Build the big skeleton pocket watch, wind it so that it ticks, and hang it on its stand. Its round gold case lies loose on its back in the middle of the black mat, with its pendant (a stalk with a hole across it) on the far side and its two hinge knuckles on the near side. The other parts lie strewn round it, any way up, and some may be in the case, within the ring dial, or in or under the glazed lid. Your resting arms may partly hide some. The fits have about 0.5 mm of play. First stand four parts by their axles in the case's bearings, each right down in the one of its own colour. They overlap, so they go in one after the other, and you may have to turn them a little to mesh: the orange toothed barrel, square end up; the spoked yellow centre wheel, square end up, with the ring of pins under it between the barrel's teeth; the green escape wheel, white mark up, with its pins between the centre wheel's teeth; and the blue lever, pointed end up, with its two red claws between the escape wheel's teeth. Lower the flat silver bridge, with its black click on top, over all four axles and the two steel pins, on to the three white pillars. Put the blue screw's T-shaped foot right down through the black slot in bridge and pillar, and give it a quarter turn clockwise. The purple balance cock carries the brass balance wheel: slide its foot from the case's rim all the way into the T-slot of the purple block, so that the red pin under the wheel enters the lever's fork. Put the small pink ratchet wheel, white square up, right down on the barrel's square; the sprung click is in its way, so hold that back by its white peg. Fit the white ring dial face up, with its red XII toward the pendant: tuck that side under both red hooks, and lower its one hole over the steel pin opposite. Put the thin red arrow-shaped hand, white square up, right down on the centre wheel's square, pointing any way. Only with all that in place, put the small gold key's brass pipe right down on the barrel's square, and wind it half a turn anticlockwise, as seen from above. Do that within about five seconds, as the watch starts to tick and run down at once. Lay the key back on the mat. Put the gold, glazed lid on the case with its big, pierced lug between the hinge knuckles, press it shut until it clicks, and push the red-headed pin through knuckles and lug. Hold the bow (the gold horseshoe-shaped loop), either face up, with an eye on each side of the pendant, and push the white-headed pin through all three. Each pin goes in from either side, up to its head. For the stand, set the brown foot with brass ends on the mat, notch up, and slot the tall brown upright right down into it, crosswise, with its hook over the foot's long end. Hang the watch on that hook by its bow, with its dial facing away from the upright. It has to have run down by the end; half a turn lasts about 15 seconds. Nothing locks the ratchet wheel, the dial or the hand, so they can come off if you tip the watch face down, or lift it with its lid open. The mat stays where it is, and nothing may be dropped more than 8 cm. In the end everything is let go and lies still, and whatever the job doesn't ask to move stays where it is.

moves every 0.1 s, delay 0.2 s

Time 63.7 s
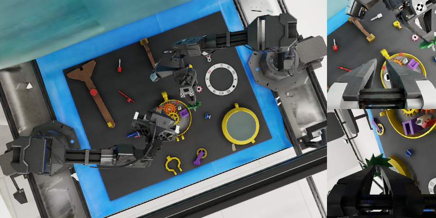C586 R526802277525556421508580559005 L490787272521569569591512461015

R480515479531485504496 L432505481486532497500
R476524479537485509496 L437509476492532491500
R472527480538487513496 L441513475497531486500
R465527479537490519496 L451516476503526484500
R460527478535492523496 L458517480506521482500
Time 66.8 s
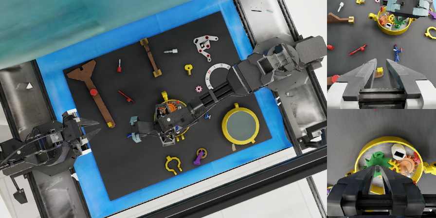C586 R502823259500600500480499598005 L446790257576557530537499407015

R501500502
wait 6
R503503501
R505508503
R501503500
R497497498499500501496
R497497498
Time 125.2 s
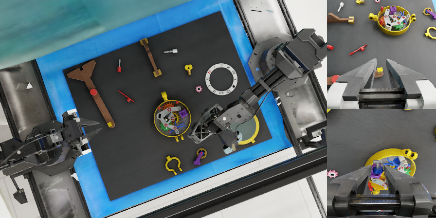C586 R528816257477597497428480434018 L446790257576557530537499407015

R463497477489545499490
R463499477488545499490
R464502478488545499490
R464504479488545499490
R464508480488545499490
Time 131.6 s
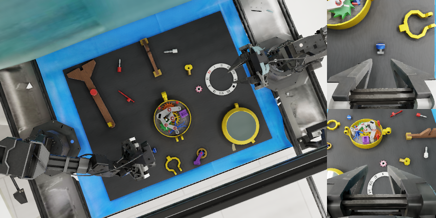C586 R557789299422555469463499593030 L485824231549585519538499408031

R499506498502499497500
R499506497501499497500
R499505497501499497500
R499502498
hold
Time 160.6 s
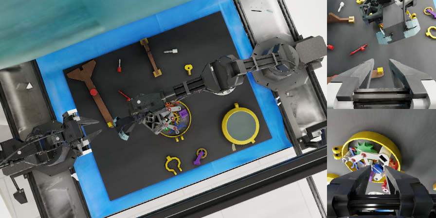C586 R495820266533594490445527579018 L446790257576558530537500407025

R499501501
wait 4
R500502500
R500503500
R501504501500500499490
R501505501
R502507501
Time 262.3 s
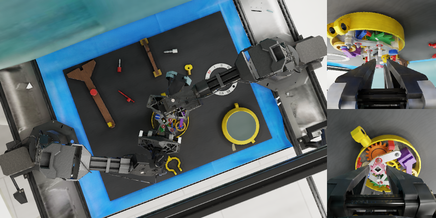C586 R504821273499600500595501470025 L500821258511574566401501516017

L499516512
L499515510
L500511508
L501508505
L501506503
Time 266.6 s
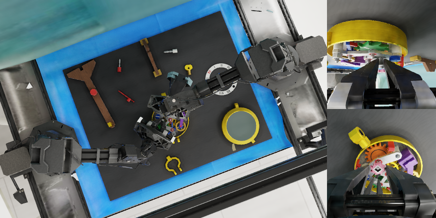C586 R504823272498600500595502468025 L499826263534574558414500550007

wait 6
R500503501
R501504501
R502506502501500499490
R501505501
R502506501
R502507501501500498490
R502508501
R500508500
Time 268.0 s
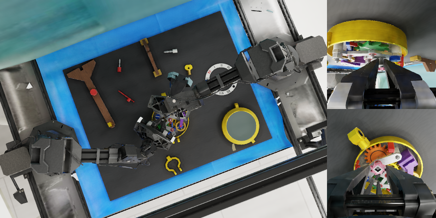C586 R504824273498600501595502468025 L499826263534574558414500550007

R500511500
R499511500
R499508500
R499504500
R499502500
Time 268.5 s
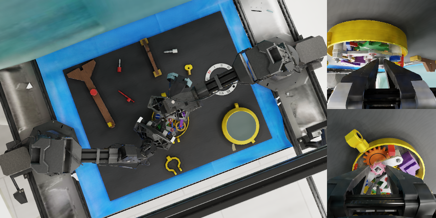C586 R504827273499600501595501468025 L499826263534574558414500551007

R499502500
R499502499
R499503500
R499502500
R499502500
R500502500
hold
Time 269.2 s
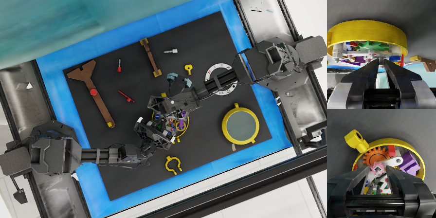C586 R504827272500600501595501468025 L499826263534574558414500550007

R500502500
hold
R500502500
hold
R500502501
R500502500500500500514 L500499500500500500514
R500502501500500500514 L500499501500500500512
R500501500500500500512 L500500500500500500509
R502500499
R503501499
R503501500
R502500500
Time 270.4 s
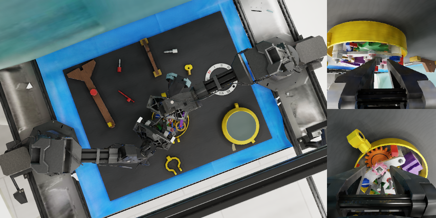C586 R503827273499600501595502468037 L499826263534574558414500550018

R502490499499500501500 L497493495500499501500
R502481499499500502500 L493486489
R509473509499492501494 L485478488496494497500
R512465518499485502494 L478474489492489494500
R519463535499472502500 L472472495486481486500
R525466549498463502500 L470470499481474479500
R531474556499458502500 L469472502478471477500
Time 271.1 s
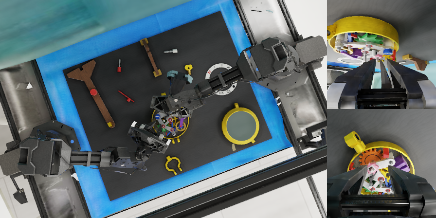C586 R509822275501600501599499483033 L493819259531577556409506542018

R535479555499458502500 L470475505477470476500
R539487549499457502500 L470479505477470476500
R541491546498457502500 L470481504477470477500
R545497543498458501500 L471482503476470477500
R547501541498458501500 L471484502476470477500
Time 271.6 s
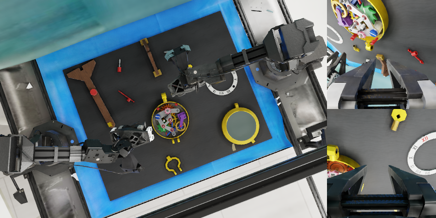C586 R527816299502600501582498557033 L478806259539581544414549487018

R550506536498457502500 L473486501476470477500
R551510532498457502500 L473488501475470477500
R549515527498461502500 L474488500475471477500
R547519523499464501500 L474490499475471477500
R534518516499475501500 L476491498474471477500
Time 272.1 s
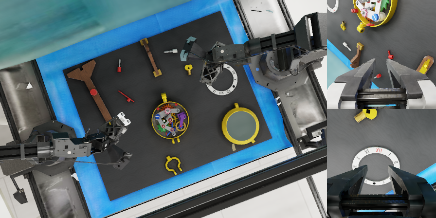C586 R547819314502600501532499595033 L466799259549579536448560439018

R522517510499485501500 L476492499474472477500
R506509505500493502500 L477494499473473477500
R497501504500498503500 L478494498473473476500
R495498503500500503500 L478495498473474477500
R496499502 L479496497474476477500
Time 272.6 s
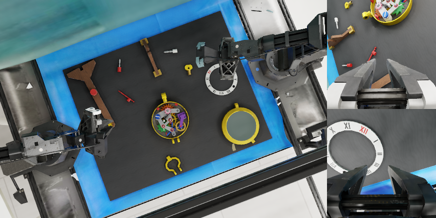C586 R558826319501600501501499600033 L453794258566569530508534406018

R496499502 L482497498479481482500
R497499502 L485497497484487487500
R497499502 L493496498491493493500
R497499502 L500494501496497497500
R498499502 L503497501
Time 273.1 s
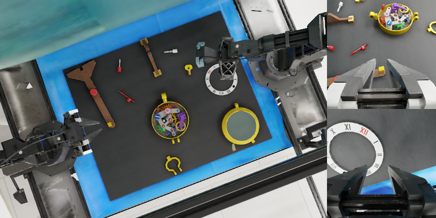C586 R558826319501600501500499600033 L445791257576558531537501407018

R498499502 L503498502
L503497503
L503497503
L503498503
L503497503
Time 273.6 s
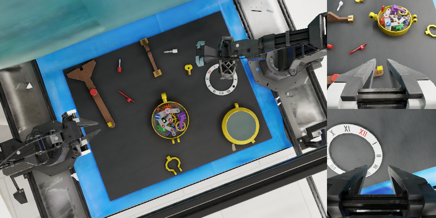C586 R557825320499600500501500600033 L445791256576558530536500407018

L503497502
L503498502
L502499500
hold
hold
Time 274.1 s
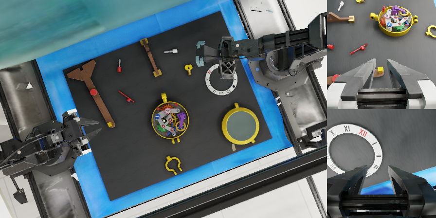C586 R557825320499600500501500600033 L445790257576558530537500407018

hold
hold
R503511500
R506522500500500499500
R508530500500500497500
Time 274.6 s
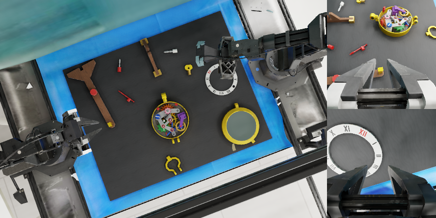C586 R557826320498600500501500600033 L446790257576558530537500407018

R508530500500500497500
R506525500
R506520500
R503512500
R502506500500500499500
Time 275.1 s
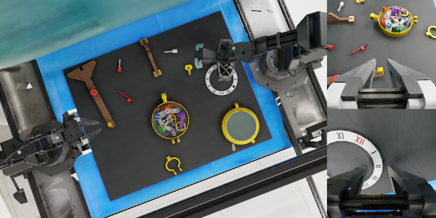C586 R557835320498600500501500600033 L446790257576558530537500407018

R502503500
R503502500
R503503500
R503503500
R503502500
R504503500
R504502500
R503502500
R503502500
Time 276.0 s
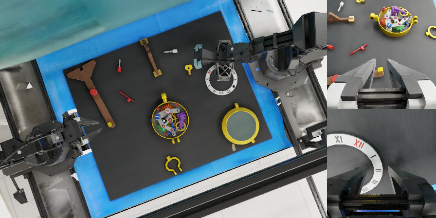C586 R556837320498600500501500600033 L446790257576558530537500407018

R503501500
hold
hold
hold
hold
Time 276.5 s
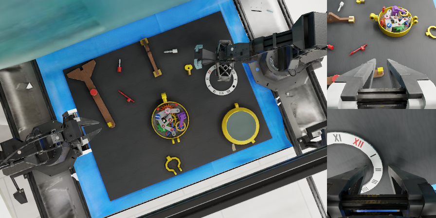C586 R557837320499600500501500600033 L446790257576558530537500407018

R500500500500500500468
R500500500500500500468
R500500500500500500482
R500500500500500500486
R500500500500500500486
R500500500500500500486
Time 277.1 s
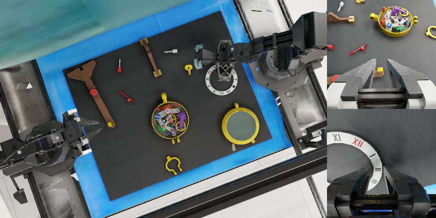C586 R557837320499600501501499600015 L446790257576558530537500407018

R499494500500500501490
R500489500500500502490
R498485500500500503490
R498485500500500504490
R498490500
R498494500
R498497500
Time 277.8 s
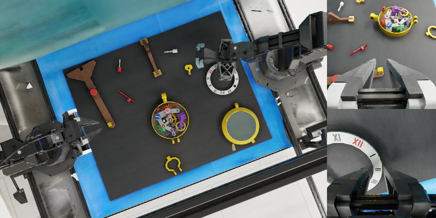C586 R557833320497600500501500600015 L446790257576558530537500407018

R498498500
R498498500
R498498500
R498498500
hold
hold
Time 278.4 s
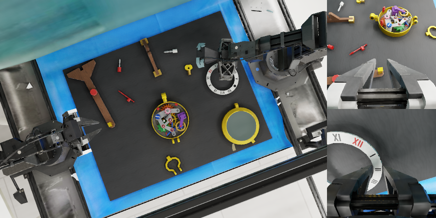C586 R557832320496600500501500600015 L446790257576558530537500407018

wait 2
R495498498500501500490
R490496496500502501490
R488496494499503501490
R489498492
R490499491500503500490
R491500491
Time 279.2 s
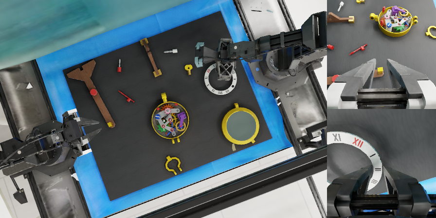C586 R555831319495600500503500600015 L446790257576558530537500407018

R491500491500502500490
R491500492499503499490
R491500492499503499490
R491499492500503499490
R492499491500503500490
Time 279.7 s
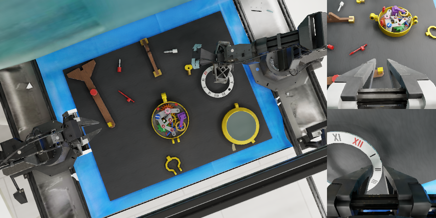C586 R552831317495600500507500600015 L446790257576558530537500407018

R492500491500503500490
R491500491500503500490
R490500491500503499490
R491500491
R491499491500502500490
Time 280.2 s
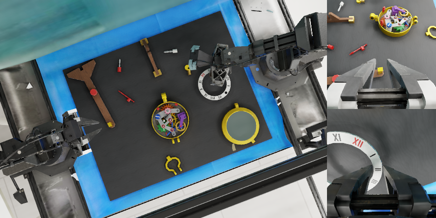C586 R550830313496600500513501599015 L446790257576558530537500407018

R491499491499503500490
R491500492499503500490
R491500492500503499490
R491500491500503499490
R491499490500503500490
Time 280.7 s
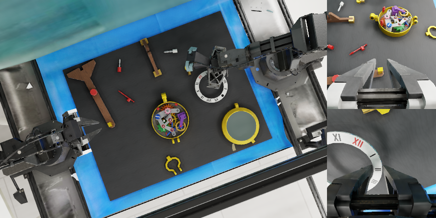C586 R548830311496600500516501599015 L446790257576558530537500407018

R491499490
R492499491500503500490
R492500491
R491500491499503500490
R491500491
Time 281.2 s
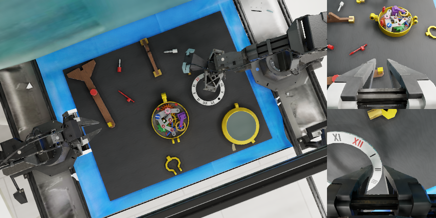C586 R545829308497600500521501598015 L446790257576558530537500407018

R490499491500503500490
R491499490500503499490
R491499490500503499490
R491499490500503500490
R491499490499503500490
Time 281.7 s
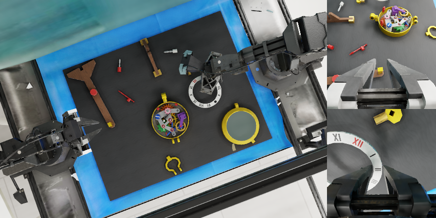C586 R543829306498600499525501597015 L446790257576558530537500407018

R491499490499503500490
R491499491
R491499491500503500490
R491499490500503500490
R491499489500503500490
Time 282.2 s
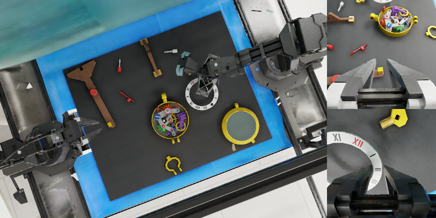C586 R540828303498600499529502596015 L446790257576558530537500407018

R492500489
R492499490500503500490
R492499490499503500490
R491499490499503500490
R491499490500503500490
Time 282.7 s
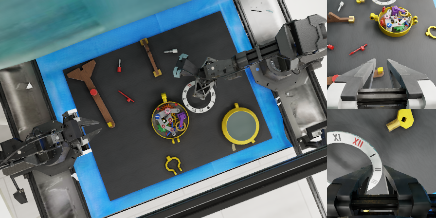C586 R538828300499600499534501594015 L446790257576558530537500407018

R491499490500503500490
R491499490500502500490
R491499490499503500490
R491499490499503500490
R491498490500503500490
